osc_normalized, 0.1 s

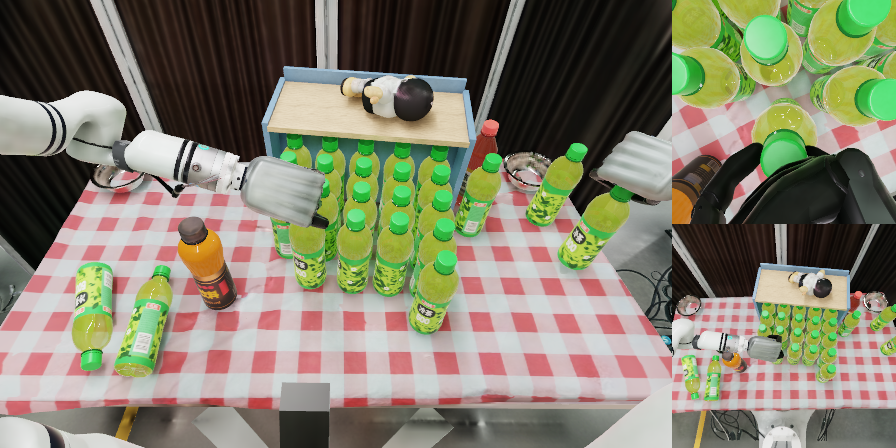R 479 -471 229, 16 -15 -98, 68 73 0, 29, tips -33 98 110, -52 121 132, -44 85 76, -55 85 60, -71 83 44. L 415 56 215, 21 -8 -97, -39 -92 -1, 29, tips 27 97 111, 49 122 134, 51 84 90, 60 82 69, 72 87 49. Camera -20 -15 704, 64 3 -76, 5 -100 0

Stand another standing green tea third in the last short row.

[-0.002, 0.002, -0.001, 0.000, 0.000, 0.000, 1.00, 0.000, 0.000, 0.000, 0.000, 0.000, 0.000, 0.000, 0.000, 0.000, 0.000, 0.000, 0.000, 0.000, 0.000, 0.000, 0.001, -0.008, -0.003, 0.000, 0.000, 0.000, 1.00, 0.000, 0.000, 0.000, 0.000, 0.000, 0.000, 0.000, 0.000, 0.000, 0.000, 0.000, 0.000, 0.000, 0.000, 0.000]
